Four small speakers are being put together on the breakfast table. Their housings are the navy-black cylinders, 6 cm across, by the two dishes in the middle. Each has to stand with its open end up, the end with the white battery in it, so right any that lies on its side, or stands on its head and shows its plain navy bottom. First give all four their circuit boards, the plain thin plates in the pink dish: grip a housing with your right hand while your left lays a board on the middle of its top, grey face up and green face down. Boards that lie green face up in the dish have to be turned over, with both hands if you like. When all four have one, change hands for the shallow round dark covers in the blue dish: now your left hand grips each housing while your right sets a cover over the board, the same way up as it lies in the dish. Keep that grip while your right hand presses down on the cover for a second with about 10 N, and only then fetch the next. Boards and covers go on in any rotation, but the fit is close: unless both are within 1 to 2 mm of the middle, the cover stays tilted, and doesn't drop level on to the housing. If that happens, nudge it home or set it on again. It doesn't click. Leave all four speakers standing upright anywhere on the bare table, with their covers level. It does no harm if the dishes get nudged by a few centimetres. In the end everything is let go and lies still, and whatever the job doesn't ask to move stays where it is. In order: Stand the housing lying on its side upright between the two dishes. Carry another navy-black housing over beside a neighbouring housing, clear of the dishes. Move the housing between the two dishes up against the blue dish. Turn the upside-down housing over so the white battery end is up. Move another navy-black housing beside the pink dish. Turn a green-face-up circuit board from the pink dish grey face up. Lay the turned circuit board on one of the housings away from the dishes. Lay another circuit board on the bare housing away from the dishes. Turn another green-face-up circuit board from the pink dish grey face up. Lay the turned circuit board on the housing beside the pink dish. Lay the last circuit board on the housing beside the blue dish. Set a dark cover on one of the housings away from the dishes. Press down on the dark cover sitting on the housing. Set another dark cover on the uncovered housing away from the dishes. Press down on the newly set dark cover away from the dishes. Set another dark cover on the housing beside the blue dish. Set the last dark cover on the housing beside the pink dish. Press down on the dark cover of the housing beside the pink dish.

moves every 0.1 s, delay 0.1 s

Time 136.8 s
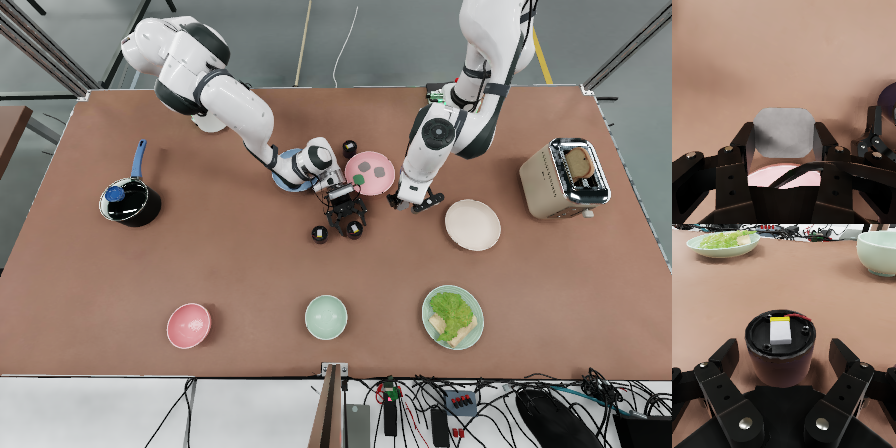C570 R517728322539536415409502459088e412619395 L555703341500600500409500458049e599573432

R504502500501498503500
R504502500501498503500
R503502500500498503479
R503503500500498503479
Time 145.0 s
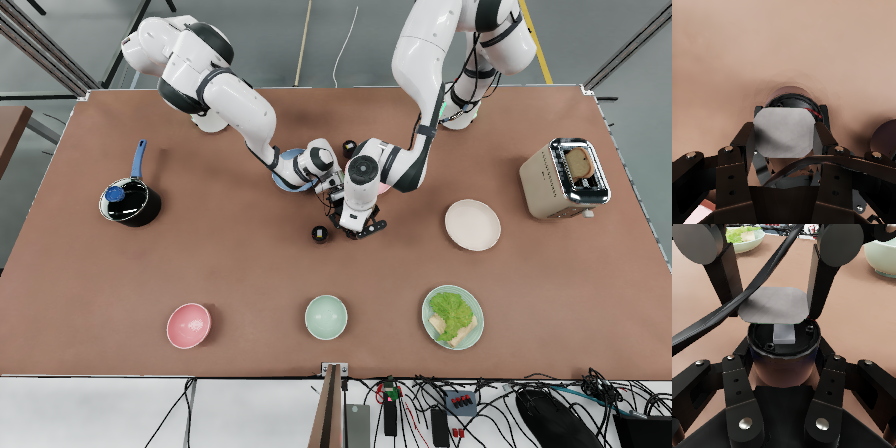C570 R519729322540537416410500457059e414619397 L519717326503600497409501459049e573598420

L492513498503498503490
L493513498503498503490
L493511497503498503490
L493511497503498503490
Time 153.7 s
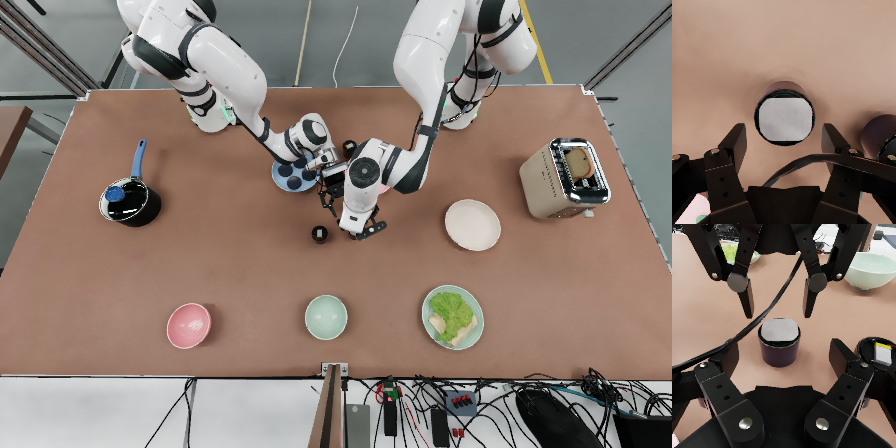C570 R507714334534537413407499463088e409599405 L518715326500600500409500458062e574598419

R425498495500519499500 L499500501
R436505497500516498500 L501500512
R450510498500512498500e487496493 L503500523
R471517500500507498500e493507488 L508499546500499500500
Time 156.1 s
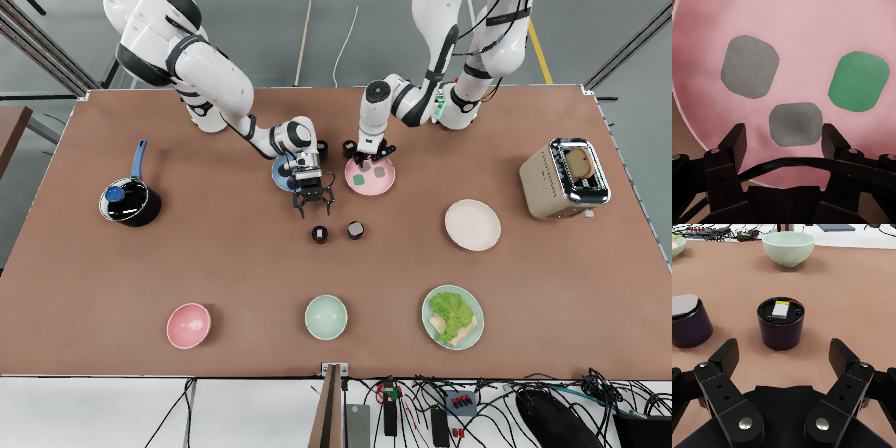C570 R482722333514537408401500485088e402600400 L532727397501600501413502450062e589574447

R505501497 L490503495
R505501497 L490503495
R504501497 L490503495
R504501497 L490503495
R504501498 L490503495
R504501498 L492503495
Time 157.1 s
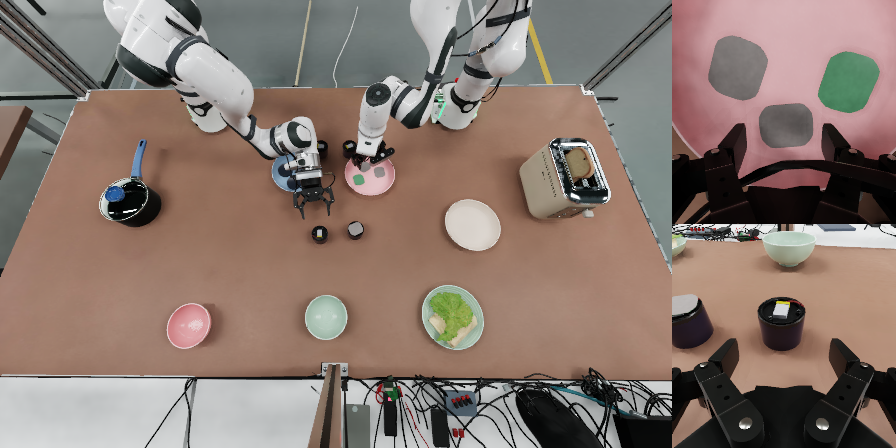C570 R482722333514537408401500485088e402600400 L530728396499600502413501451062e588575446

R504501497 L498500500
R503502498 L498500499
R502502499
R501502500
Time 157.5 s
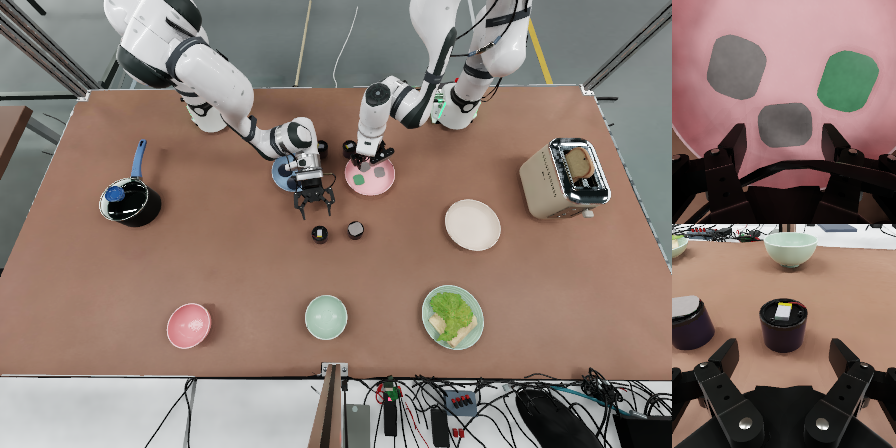C570 R483722332515537408401500484088e402601399 L529728396499600502413500451062e588575446

hold
hold
hold
hold
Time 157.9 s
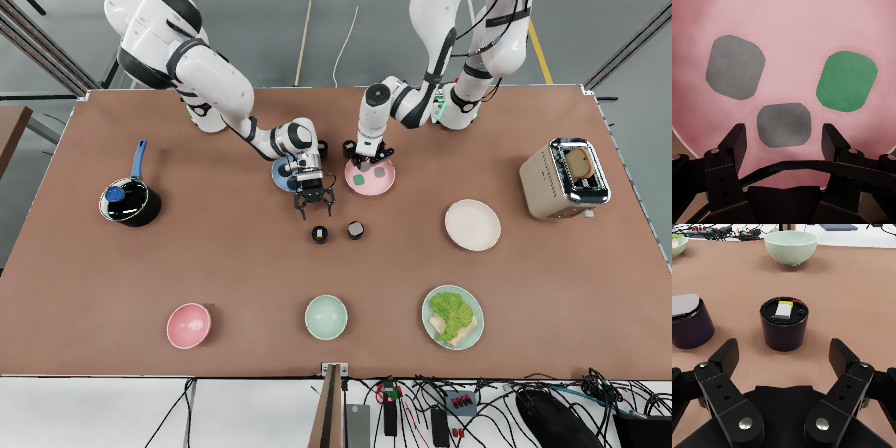C570 R483723332515537408401500484088e402601399 L529728396499600502413500451062e587575446

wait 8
R500500498 L500501501
R501501496 L500502500
R502504489 L500506500
R503508482 L501510499
R504512475 L501512498
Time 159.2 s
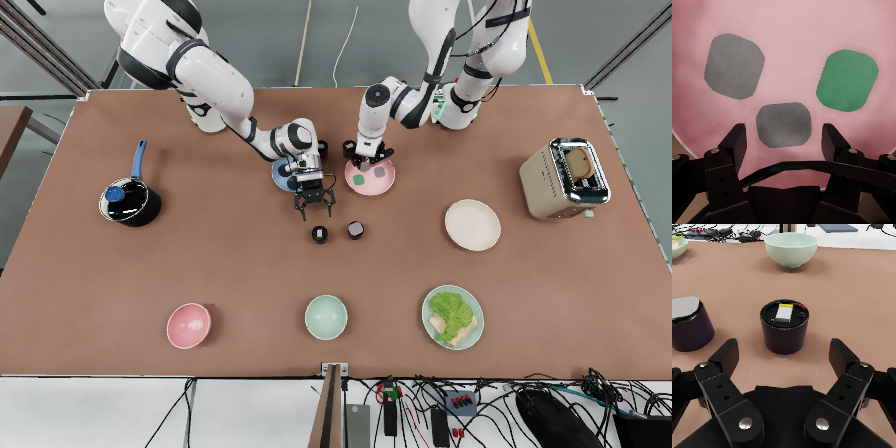C570 R484722330515536408401500484088e402602398 L529729396499600503413500451062e586576446

R504516471e497522483 L501513497
R505518470e497524483 L500511497
R506519470 L499508498
R506517476 L499506498
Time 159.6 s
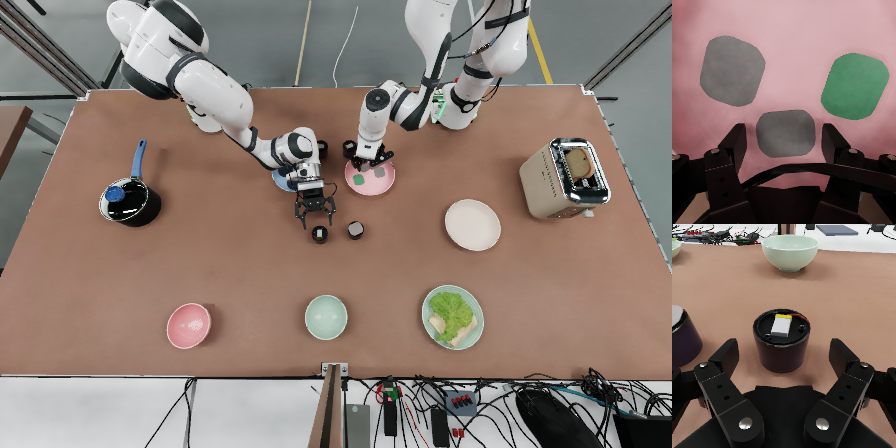C570 R484725322514535408401500485088e401607394 L530732396499600503413501451062e584577445

R507514482 L499505499
R507509491 L499504499
R506506496 L499504499
R504504500 L499504499
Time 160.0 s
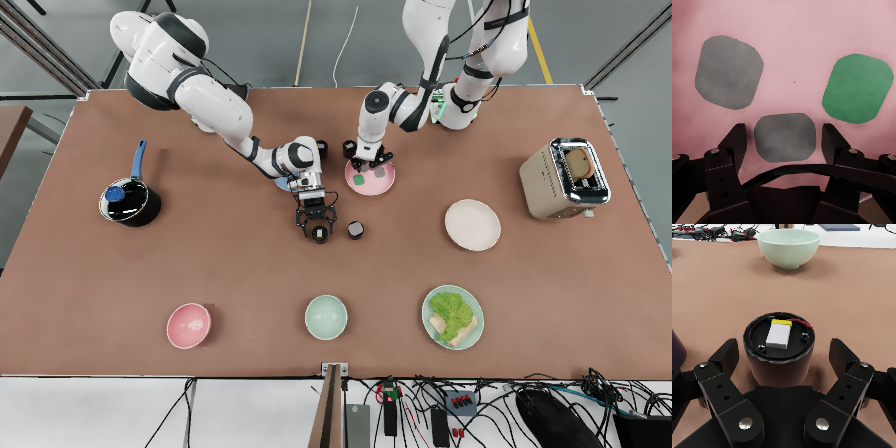C570 R485728317514536408401500485088e400611391 L530734396499600503413501451062e583578445

R504503501 L499503499
R503503502 L499502499
R503503502 L499502499
R503503502501498500479 L499502499
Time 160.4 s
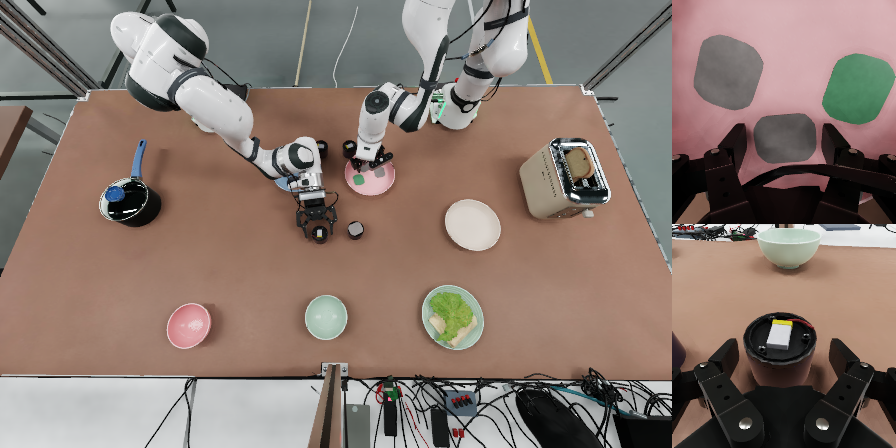C570 R485728317514536408401500485088e401611391 L530734396499600503413501451062e583578445

R503503502501498500479 L499502499
R503503502501498500480 L499502499
R503503502 L499502499
R503503502 L499502499
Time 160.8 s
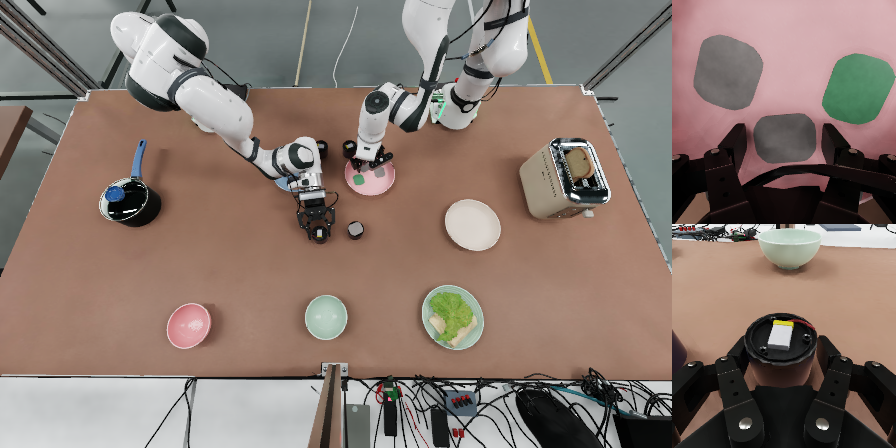C570 R485728317514536408401500485067e401612391 L530734396499600503413500451062e583578445

R502502501 L500502499
L500502499
L500502499
R502498500 L500502499
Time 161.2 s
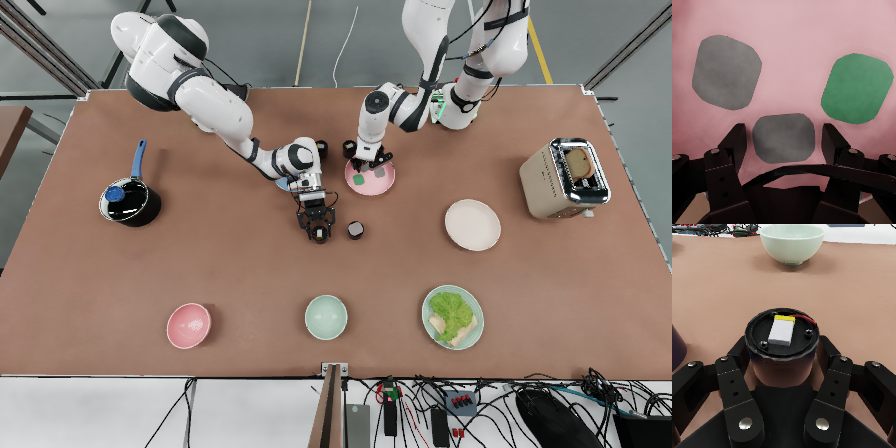C570 R486729317515537408401500484067e401612391 L529734396499600502413500451062e583578445

R501498501 L500502499
L500502499
L500502499500500499494
R498499500 L500502499500500499494
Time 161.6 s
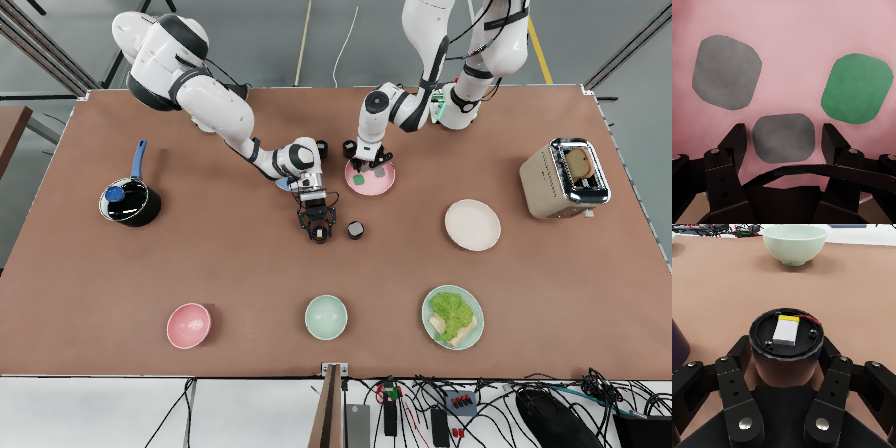C570 R486729317516537408401500483067e401612392 L529734396499600502413500451062e583578445

R498498500 L500502499500500499495
R498498500 L501502499
R499498500 L501502500
R499498500 L501502500
R499498500 L501502500
R499499500 L501502500
R498499501 L501502500
R498499501 L501502500
R498499501 L501502500
R499499501 L501502500
R499499501 L501502500
R499499501 L501502500
R499499501500501500494 L501502500499501499494
R499499501500501500494 L501502500499501499494
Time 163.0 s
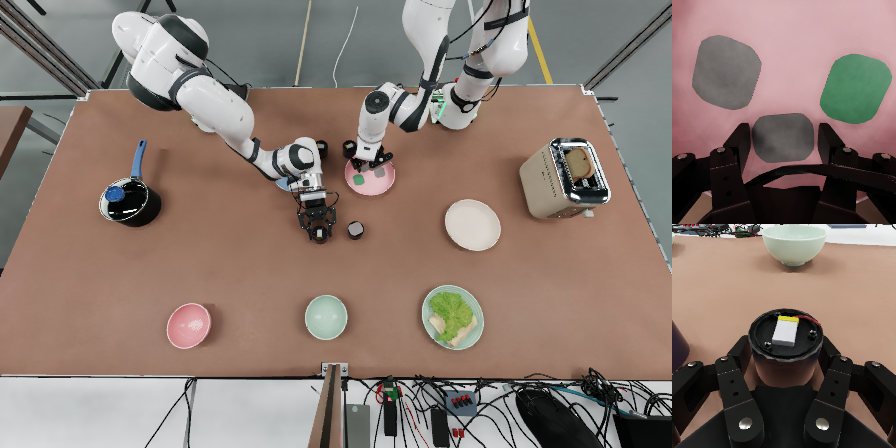C570 R486729317515537408401500483067e401612392 L529734396499600503413500451056e583578445

R498499501500501500494 L501502500499501499494
R498499500 L502502500
R498499500 L502502500
R498499500 L502502500
R498499500 L502502500
R498499500 L502502500
R498499500 L502502500
R498499501 L502502500
R498499501 L502502500
R498499501 L502502500
R498499501500501500484 L502502500
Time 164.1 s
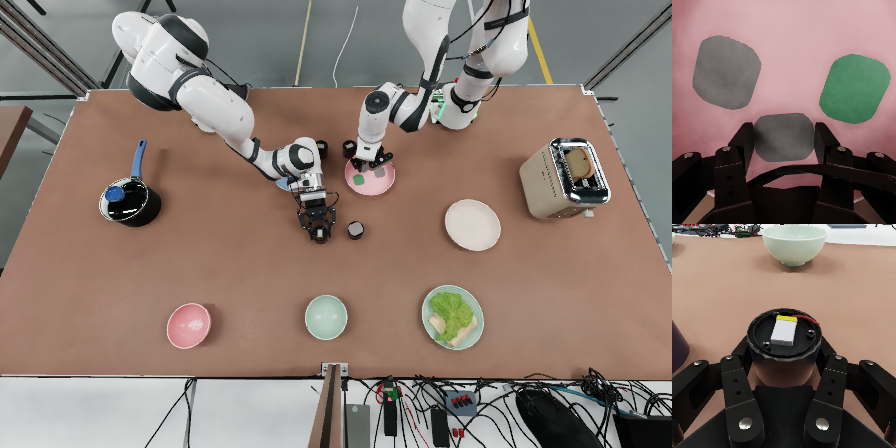C570 R486729317515537408401500483061e401612392 L529733395499600503413500451051e583578445

R498499501500501500484 L502502500
R499499501500501500486 L502502500
R499499501500501500486 L502502500
R499499501500501500486 L502502500
R499499500 L502502500
L502502500
L502502500
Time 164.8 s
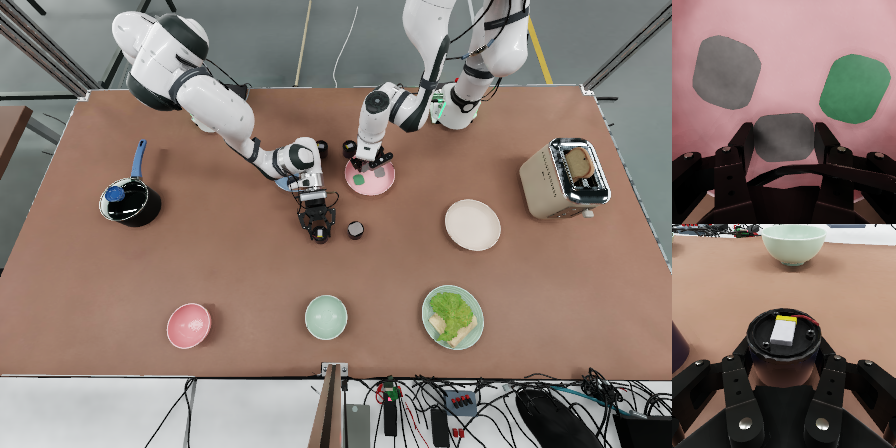C570 R486729317515537408401500484060e401612392 L529733395499600503413500451051e583578445

L502502500
L502502500499501499491
R499500500 L502502500499501499491
Re496502496 L502502500499501499491
R499501500e496503496 L503499501499501499492
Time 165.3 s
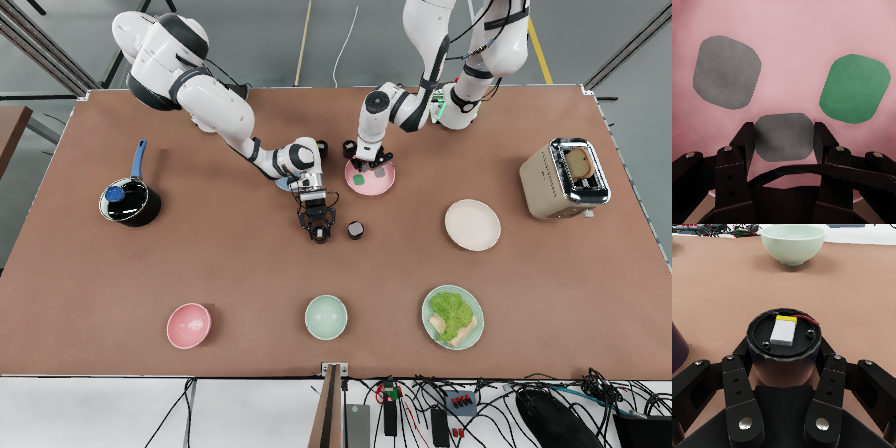C570 R486729317515537408401500484060e401612392 L529733395499600503413500451049e583578445

L503499501499501499493
L503499501499501499493
R500502501 L503499501
R500502501 L503499501
R500502501 L503499501
R500503501 L503499501
R500503501 L503499501
R499503501 L503499501
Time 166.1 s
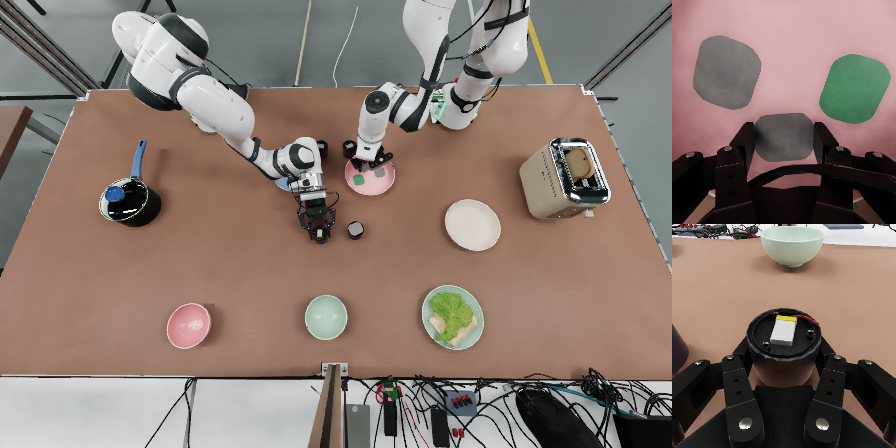C570 R486729317514537408401500484060e401612392 L529733395499600503413500451049e583578445

R499503501 L503499501
R499503500 L503499501
R499503500 L503499501
R499503500 L503499501
R499503500 L503499501
R499503501 L503499501
R499503501 L503499501
R500502500 L503499501
L503499501
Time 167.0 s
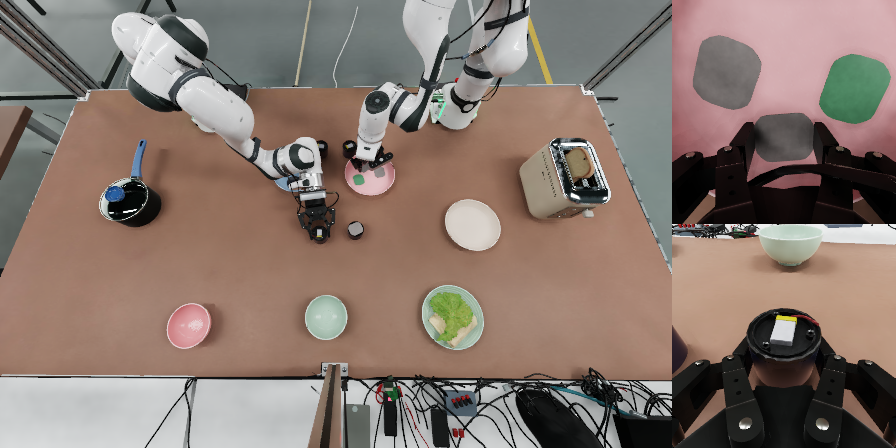C570 R486729317514537408401501485060e401612391 L529733395499600503413500451049e583578445

L503499501
L503499501
L503499501
L503499501
L503499501
L503499501
L503499501
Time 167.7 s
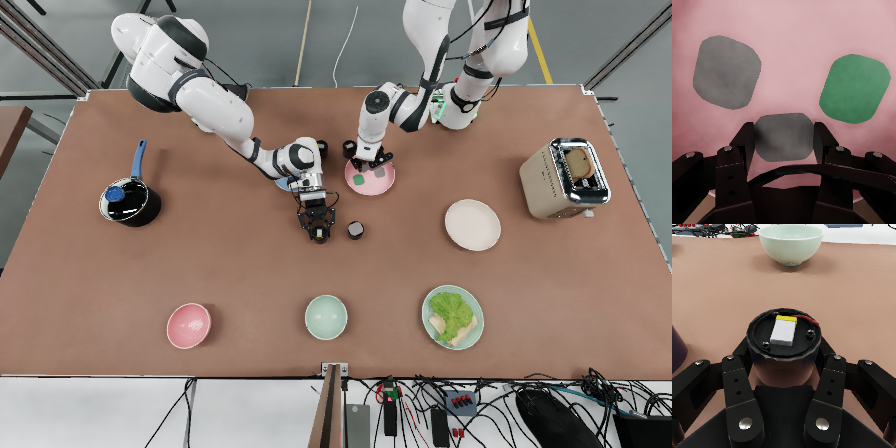C570 R486729317514537408401500485060e401612391 L529733395499600503413500451049e583578445

L503499501
L503499501
L503499501
L503499501
L503499501
L503499501
L503499501
L503499501
L503495501
L503492501
L503475501
L503459501
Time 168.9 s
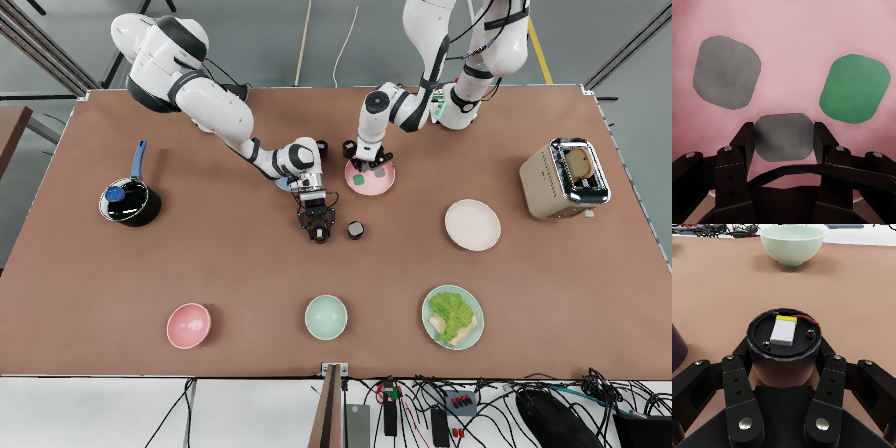C570 R486729317515537408401500484060e400612391 L529733395499600502413500451049e584577445

L503441500
L503427503
L500431493503500501490
L498441482503502501490
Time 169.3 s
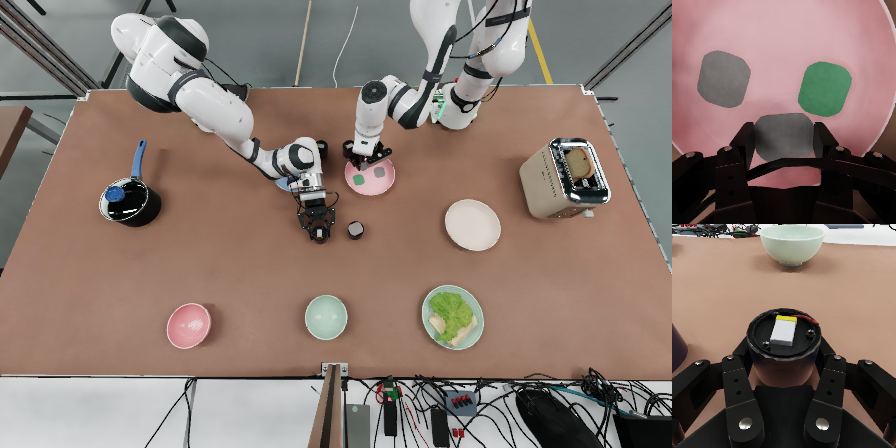C570 R486729317515537408401500484060e400612391 L527720391500600499412499453049e590574446

L493461460503505500490
L487477442502508498490
L482488426501510497490
L476496418501510497490
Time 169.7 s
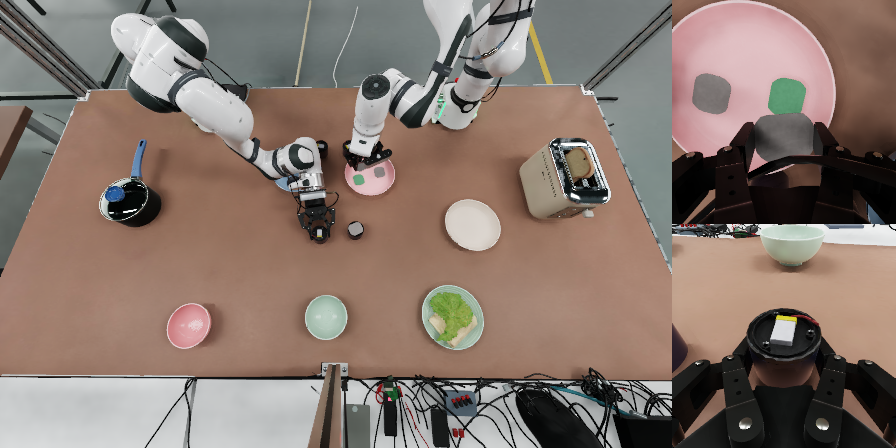C570 R486729317515537408401500484060e400612391 L522709377497600500409498459049e591574443

L471502415500511497490
L467503416501511497490
L466502416501511497490
Re496502497 L465499415501511498490
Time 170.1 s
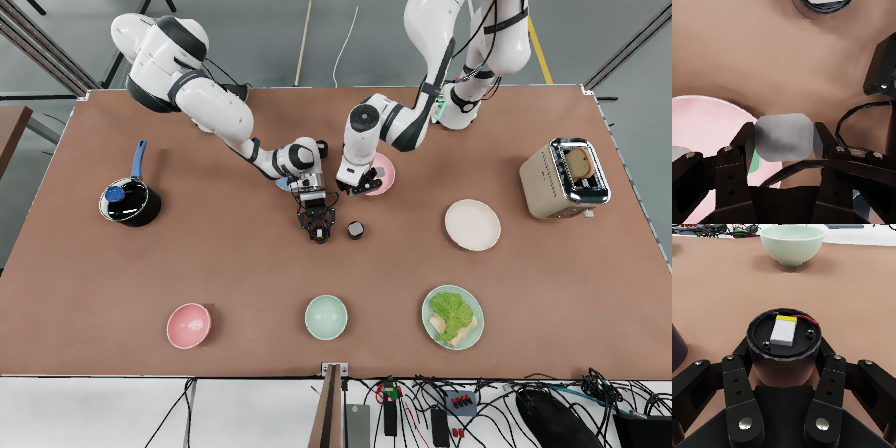C570 R486729317515537408401500484060e400612391 L514711352499600499405499470049e579585433

Re496502497 L466496416501511498490
L467493417501510499490
L471494432501508499490
L474495445501506499490
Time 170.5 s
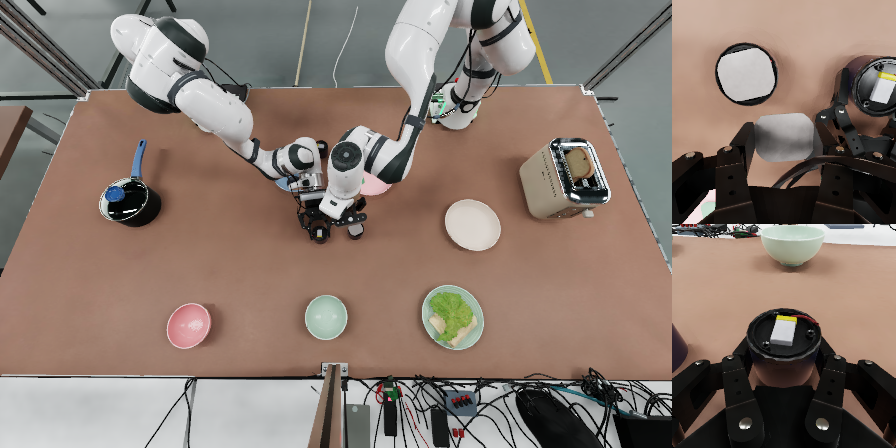C570 R486729317515537408401500484060e400613390 L505713328500600499402499481049e571601420

L470499466501504499490
L465501482
L459497492
L455493497
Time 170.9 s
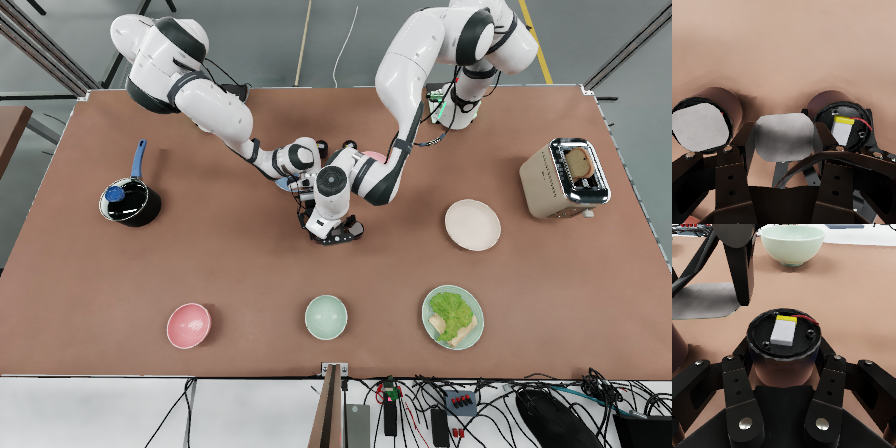C570 R486729317515537408401500484060e400613390 L496718322500600501401500486049e567615412

L465488496
L475485494499497499490
L489486491499496499490
L498486491499496499490
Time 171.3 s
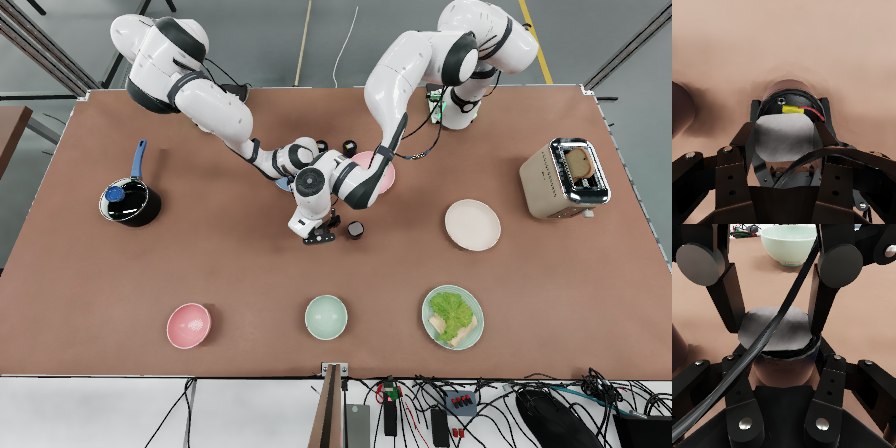C570 R486729317515537408401500484060e400613390 L486720323500600501401500488049e565625409

L502487492499496499490
L503487494500496499490
L502487495500496499490
L502488495500496500490
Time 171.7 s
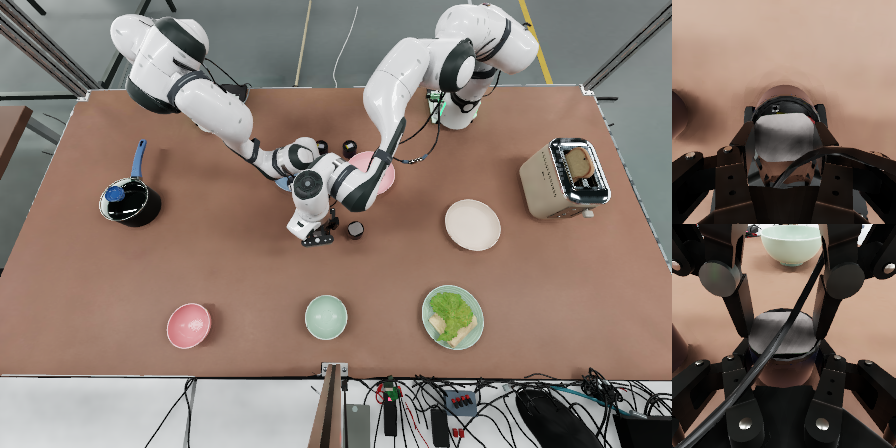C570 R486729317515537408401500484060e400613390 L486722322500600501401500488049e565628408

L502489495499496500490
L502491495499496499490
L502492495499496499490
L502492495499496499490
L502492495499496499490
L502492495499496499490
L502492495499496499490
L502492495499497499490
